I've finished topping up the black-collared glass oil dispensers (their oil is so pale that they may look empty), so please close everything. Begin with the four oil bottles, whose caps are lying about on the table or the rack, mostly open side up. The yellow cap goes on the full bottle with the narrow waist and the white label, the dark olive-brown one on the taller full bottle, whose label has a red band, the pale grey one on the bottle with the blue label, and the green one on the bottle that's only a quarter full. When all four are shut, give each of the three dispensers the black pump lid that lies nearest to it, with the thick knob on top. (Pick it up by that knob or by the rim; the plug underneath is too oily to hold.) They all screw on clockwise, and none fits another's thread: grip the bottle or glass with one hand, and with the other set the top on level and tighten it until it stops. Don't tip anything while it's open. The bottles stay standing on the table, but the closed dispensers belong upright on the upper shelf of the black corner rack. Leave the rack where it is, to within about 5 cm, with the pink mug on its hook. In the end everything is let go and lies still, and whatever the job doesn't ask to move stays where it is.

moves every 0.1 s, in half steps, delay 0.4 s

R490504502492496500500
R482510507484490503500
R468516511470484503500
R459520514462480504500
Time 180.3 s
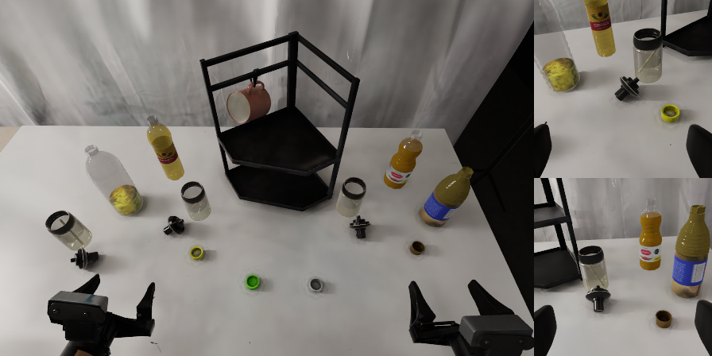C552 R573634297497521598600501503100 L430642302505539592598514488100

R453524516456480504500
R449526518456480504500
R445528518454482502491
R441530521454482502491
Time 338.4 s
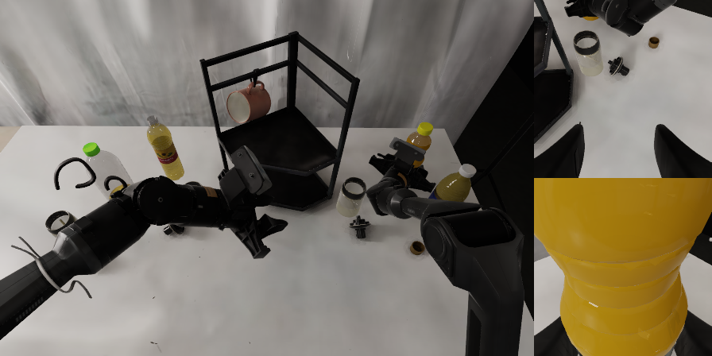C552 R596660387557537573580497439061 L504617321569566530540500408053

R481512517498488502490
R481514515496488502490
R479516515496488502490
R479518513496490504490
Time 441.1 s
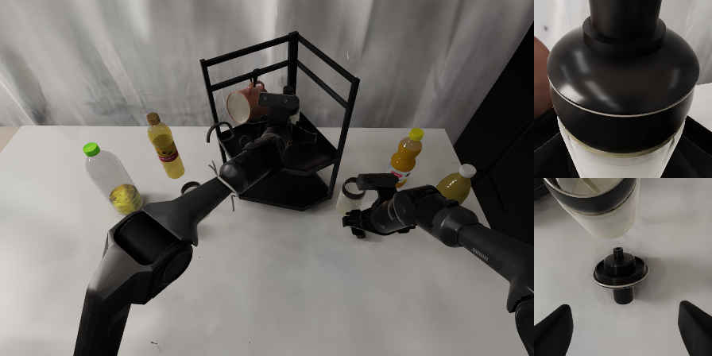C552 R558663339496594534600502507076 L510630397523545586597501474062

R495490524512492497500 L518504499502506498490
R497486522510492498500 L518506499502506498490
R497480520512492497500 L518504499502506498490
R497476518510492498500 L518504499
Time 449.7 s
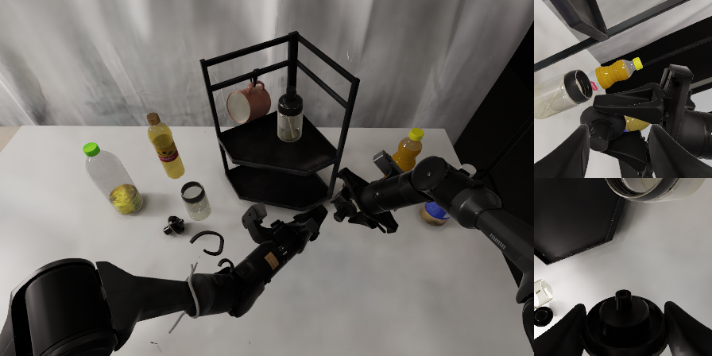C552 R538647341452583528568556452056 L525633332570510570536410477045

R490480506498506510500 L512514495500496494500
R494484506498504508500 L508512498
R496486504 L504510498
R496490502 L502508498
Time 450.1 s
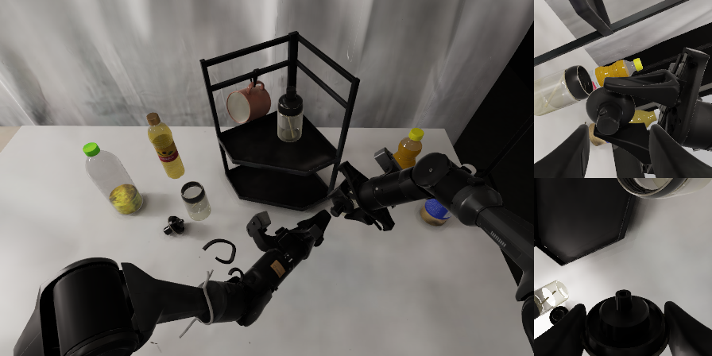C552 R536645342449581529562559448056 L527636331569508572533408479045

R498490502 L502510498
R498490502 L502510498
R498492502 L502508498
R498492502 L502504498
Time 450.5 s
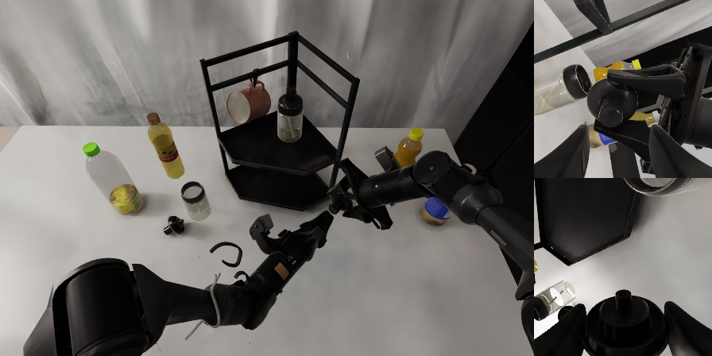C552 R535643342447580530560560446056 L528636331568506573531407479045

R500494502
hold
hold
hold
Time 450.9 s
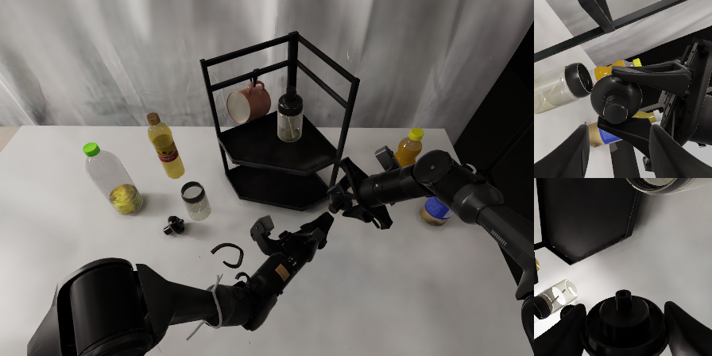C552 R535643343446579530559560446056 L528637331568506573531407479045

hold
L513502515
L521502529
L524504535
L519508529
L517508523
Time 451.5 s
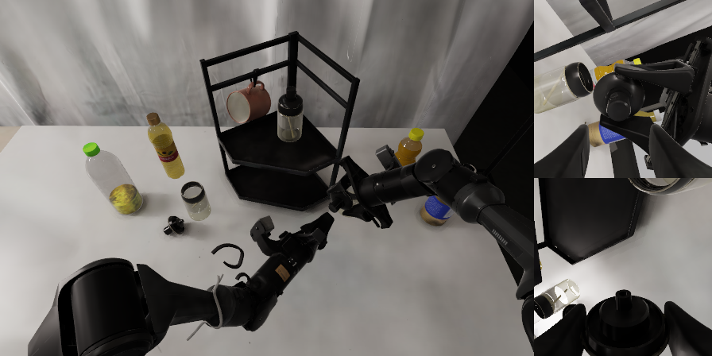C552 R535642343446579530558561446056 L528637331568506573531407479045

L515508519
L515508517
L513506517
L511506516
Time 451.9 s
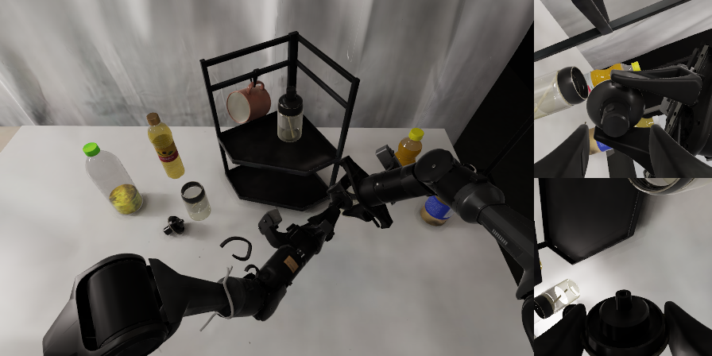C552 R535642343446579530558561446056 L532637335567505574530407479045

L511506516
L511506514
L506506510
L502506506
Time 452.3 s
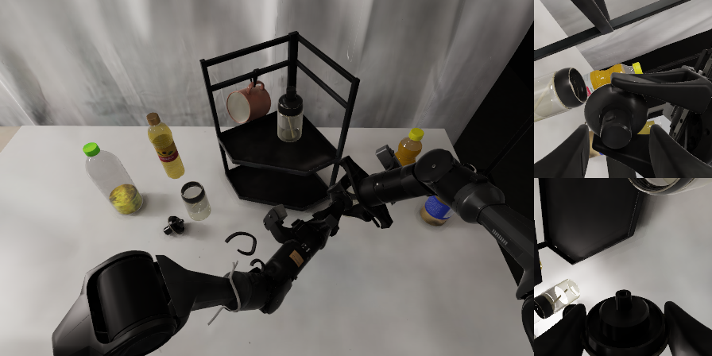C552 R535642343446579530558561446056 L535637338567505574530407479045

L500506504500502504495
L500506502500502504495
L500504502500502504493
L500504502500502502493
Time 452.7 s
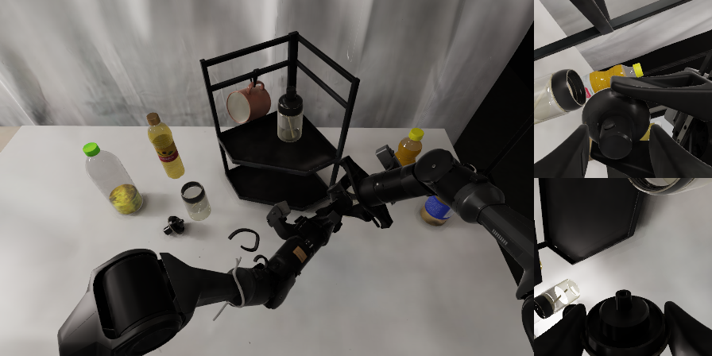C552 R535642343446579530558561446056 L536638339567505574529407480045

L500502502500502502493
L500500500500500500493
L500500500500500500493
L500500500500500500493
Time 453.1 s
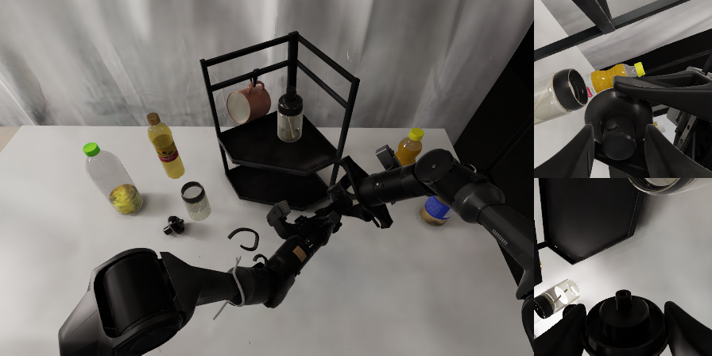C552 R535642343446579530558561446056 L536638340568506573530407480037

L500500502500500500493
L500500500500500500493
L500500500500500500493
L500500500500500500493
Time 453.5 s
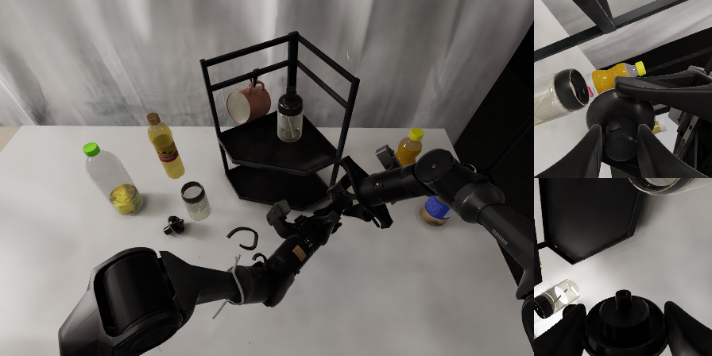C552 R535642343446579530558561446056 L536638340568506573531407479027

L500500500500500500495
L500500500500500500495
L500500500500500500507
hold
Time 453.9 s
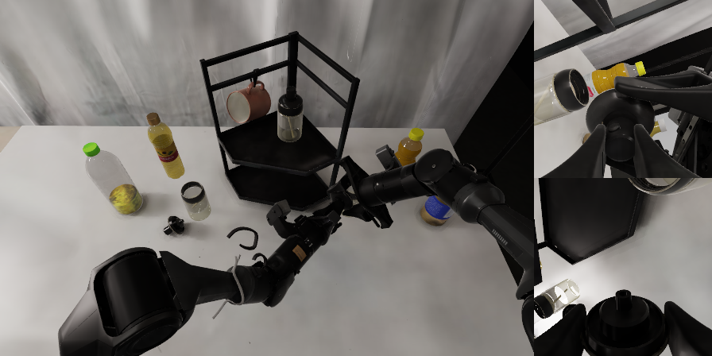C552 R535642343446579530558561446056 L536638340568506573531407479022

hold
hold
R498500500500500500519
R500500500500500500519
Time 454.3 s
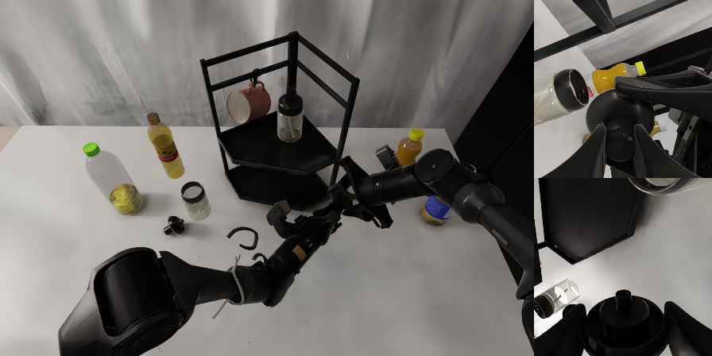C552 R535642343446579530558561446056 L536638340568506573531407479022

R500500500500500500511
hold
hold
hold
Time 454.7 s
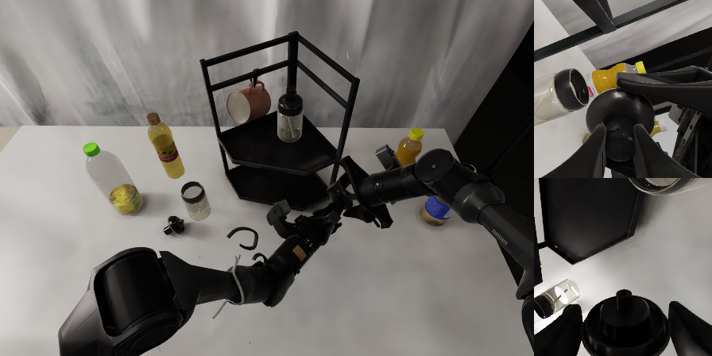C552 R535642343446579530558561446067 L536639340568507573531407479022

R512492503
R526484507
R547478512506498494500
R559478513509498486500
R551496512517496475500 L486498501490498500500
R536512506525494467500 L470500503482498501500
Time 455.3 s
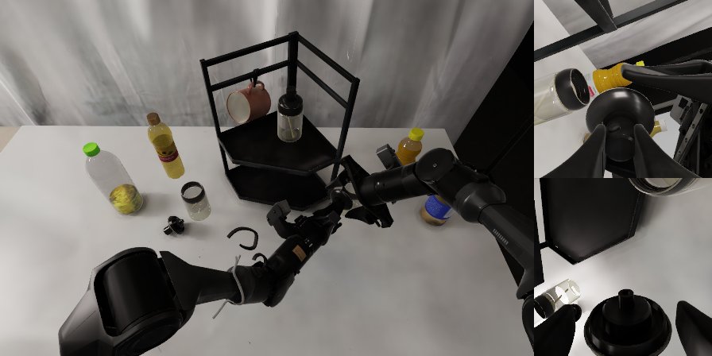C552 R536641343446578530558561446073 L536639340568507573531407479022

R522524503530492465500 L448502502468496501500
R514530505532492463500 L430502503458494500500
R512530505534490462500 L422504499452492500500
R514528507534490462500 L420504496450492502500
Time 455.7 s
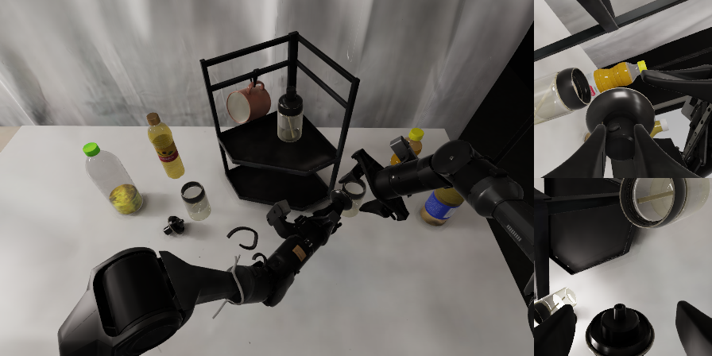C552 R544639345451581533563559449073 L536639340568509573532407481022

R518528507536490462507 L418506492452490502500
R518528507536488462507 L415508490452488502500
R518528507538488464507 L415510488452486502500
R516526507538486464500 L415510486452486502500
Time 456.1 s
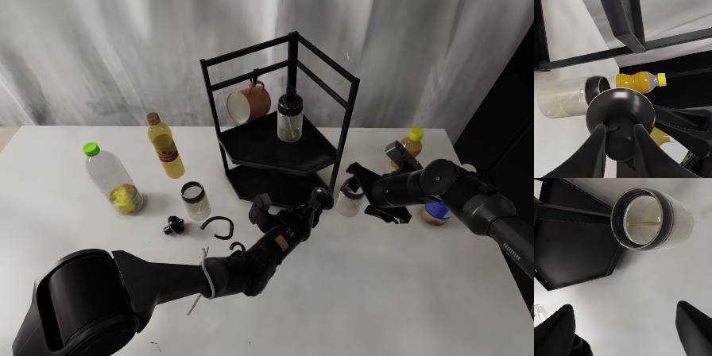C552 R546645346464582544576553462073 L525639341565525572532405503022

R514524507539484466505 L413510484452484504500
R512520507539482466500 L413510482452482504500
R514520505539480468506 L413510478452480504500
R514522505539478468505 L415506476454478504500
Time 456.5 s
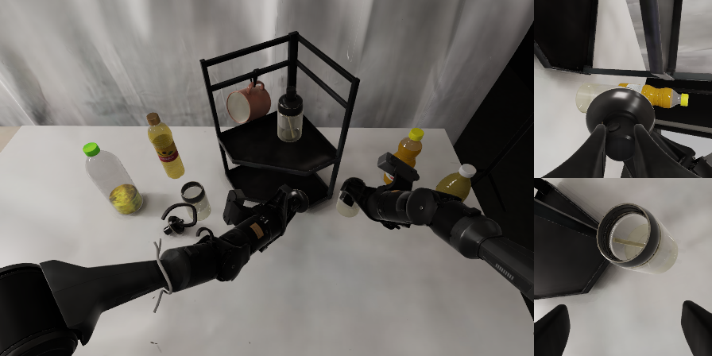C552 R550651346477579556587543475081 L511640340559544568532410530022

R512526503539476470500 L417502476456474506500
R508528502537474474500 L415498478458472508500
R506528502535472476500 L415496478460472510500
R508526502535472478500 L417496478460472508500
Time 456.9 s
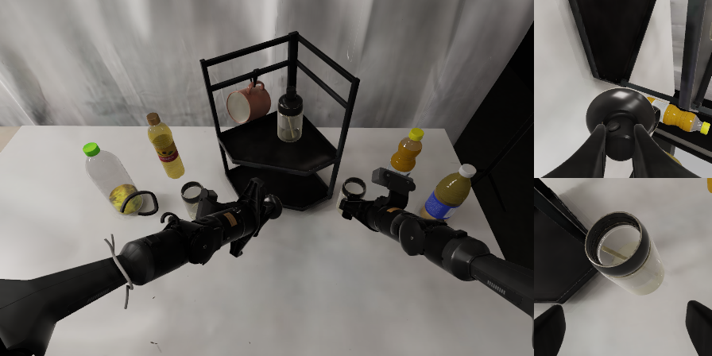C552 R553655347485571569595529491088 L497641338551562560530422555022

R504516502525478485500 L445496482474482505500
R504514498523480487500 L451496482476482505500
R502514498523480487500 L453496482478482505500
R504516496521480487500 L453494480476480505500
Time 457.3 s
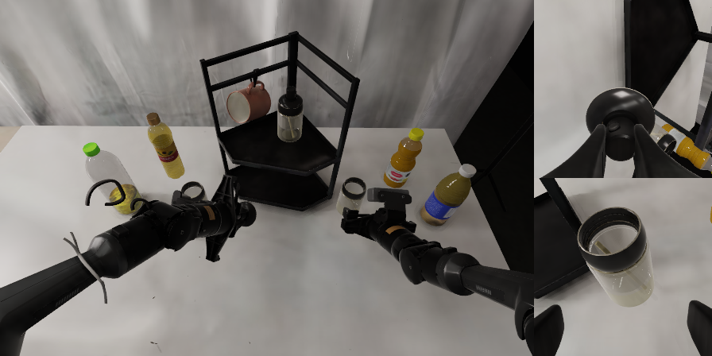C552 R555660348485559579599515508089 L483642334539577551523438576022

R500510496516484491500 L465496486484486505500
R494508504512488495500 L471496487486488503500
R490508510508492498500 L473496489488490503500
R491510514508492500500 L473494489488490503500
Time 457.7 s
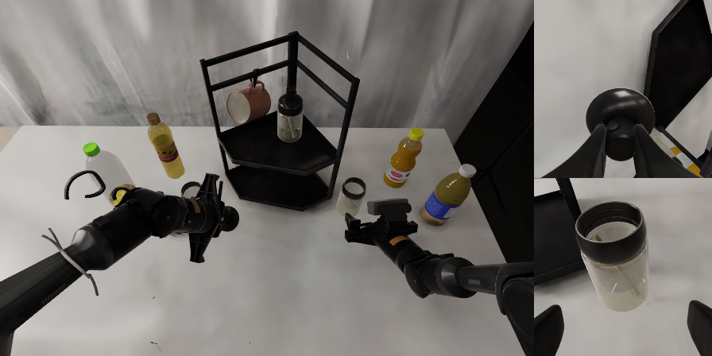C552 R557663349481551584598505520089 L474642332531584543517450585022

R491504516508494500500 L477494487488490503500
R491500518508494500500 L479494487490490502500
R491500516508494500500 L479494489490492502500
R491502516508494500500 L479496489492492502500
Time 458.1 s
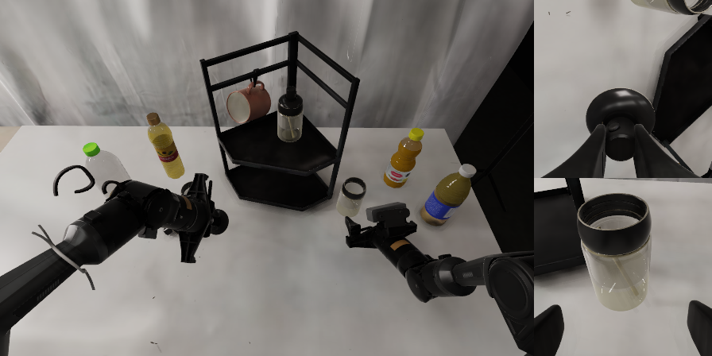C552 R557665349478548585597500525089 L469642331527588539512457590022

R491500512508494500500 L482496491492492502500
R492498508506496500500 L488496493494494502500
R492494504506496502500 L494496494
R494494502 L496496494
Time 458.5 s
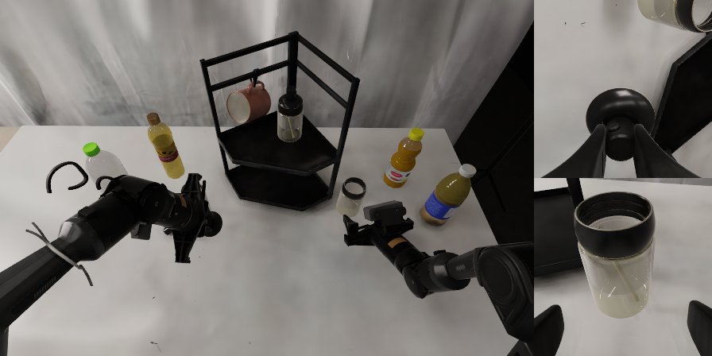C552 R556667352477546585596499527089 L466641329524591535509462592022

R494494502 L498498494
R494494502 L498498494
R496494502 L498498496
R498496500 L500496498
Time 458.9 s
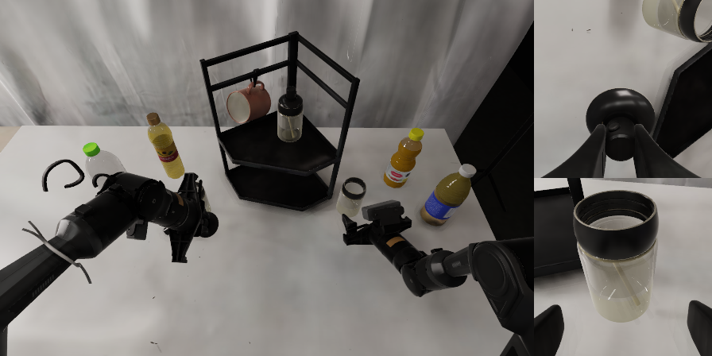C552 R556668353476545586596498528089 L464641329522592534507464593022

hold
hold
hold
hold
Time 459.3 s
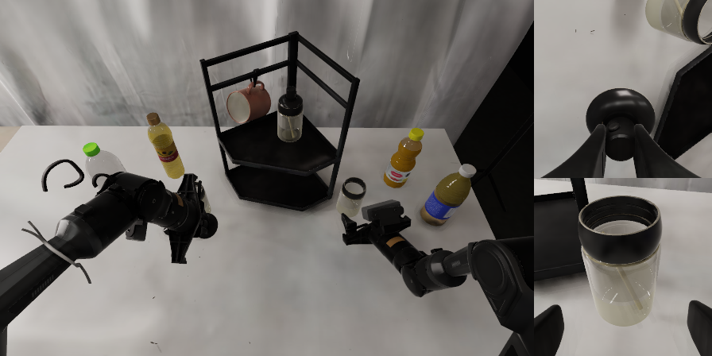C552 R555667353475544586596498529089 L464641328521592533507465593022

hold
R495506516
R491512530
R486514543
R484516541
R487514527
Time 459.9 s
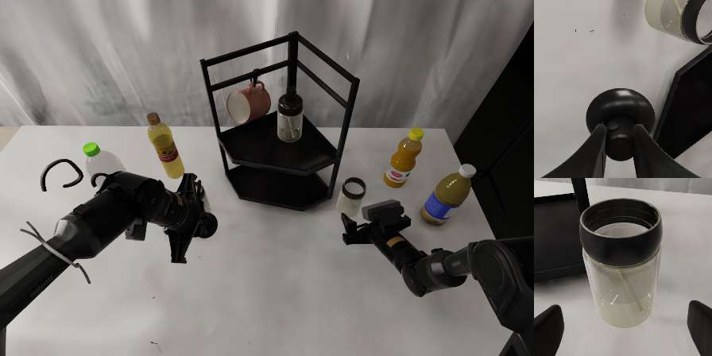C552 R555667354474543586596498529089 L464641328521592533507465593022

R491516522
R493514520
R493514520
R493512518
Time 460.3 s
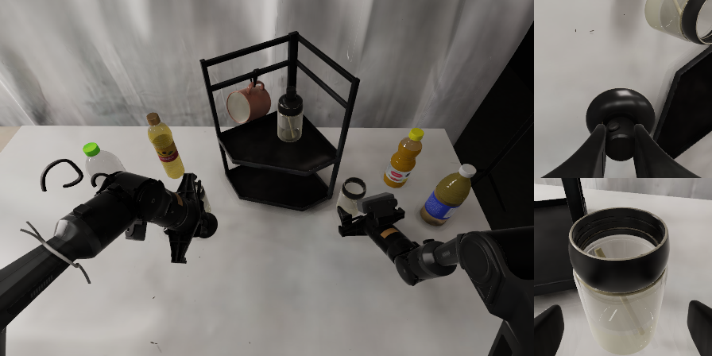C552 R553668360474542587595497530089 L464641328521592533507465593022

R493512516
R493512516
R493512514
R495510512
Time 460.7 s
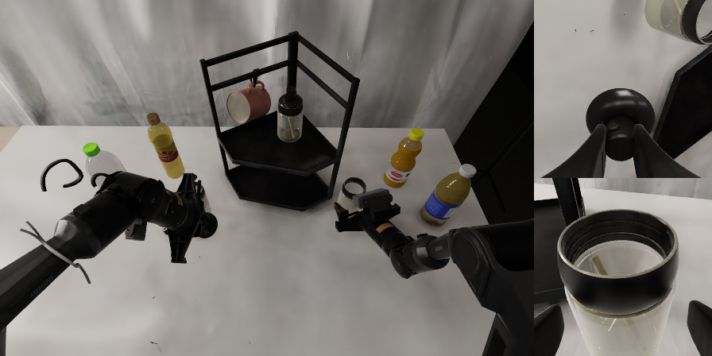C552 R553669364474542587595497530089 L464641328521592533507465593022

R496508506
R496506502
R498506500496502500460
R498506500496502500460
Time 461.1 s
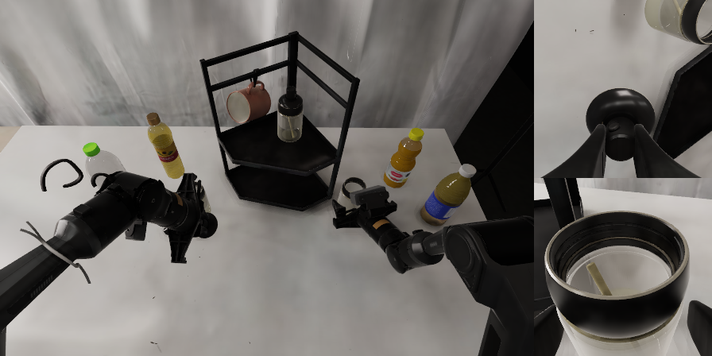C552 R552671367474542587595497530089 L464641328521592533507465593022

R498506500496502500460
R498506500496502500460
R498506498496502500460
R500506498496502500460
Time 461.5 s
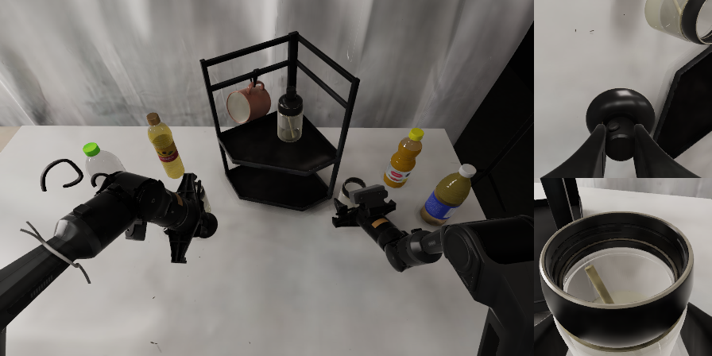C552 R551671367474542587595497530069 L464641328521592533507465593022

R500504498
R500504496
R500504496
R500504496
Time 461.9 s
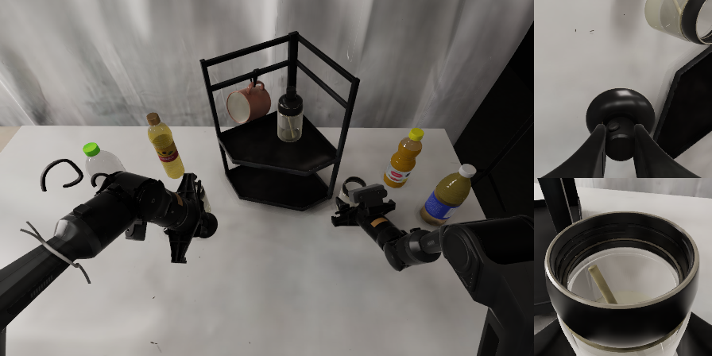C552 R551671368475543587596498529062 L464641328521592533507465593022

R500504496
R500504496
R500504498
R500504498
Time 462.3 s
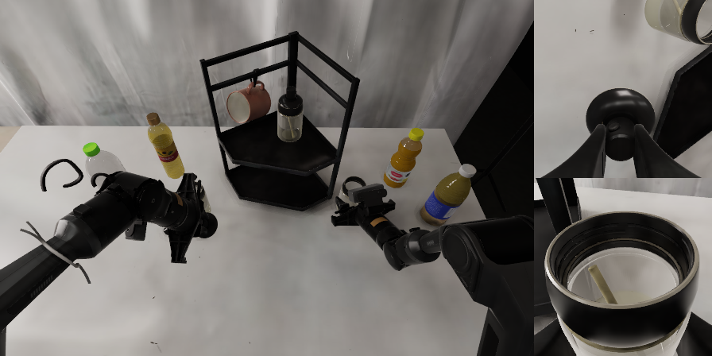C552 R551671368475543587596498529062 L464641328521592533507465593022

R500504498
hold
R500504498
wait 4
R498486504506498502490
R497468512512498503490
R498442510512498503490
R500414506512498503490
R516406491514500501490
R533398483520500499490
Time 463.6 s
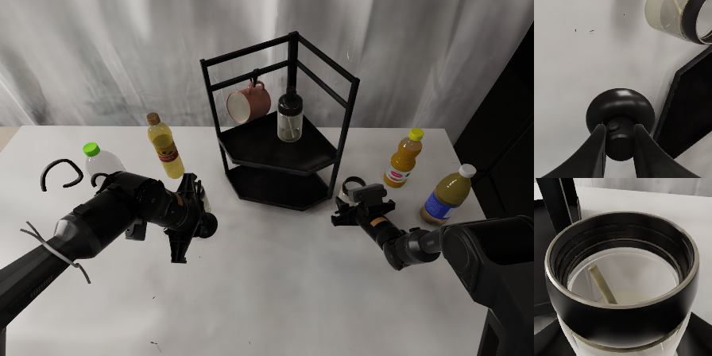C552 R551671368475543587596498528062 L464641328521592533507465593022

R549414470522502499490
R556432461520502499490
R552446454520500501490
R546446452524500501490
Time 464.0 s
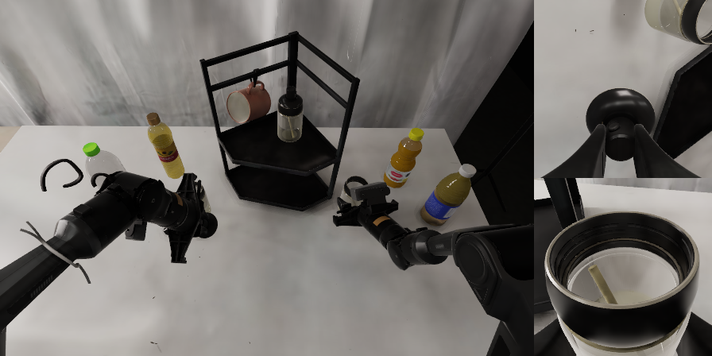C552 R552667364475547585596500528062 L464641328521592533507465593022

R536444448526500503490
R528444445526500503490
R517444443526498503490
R509444442526498503490
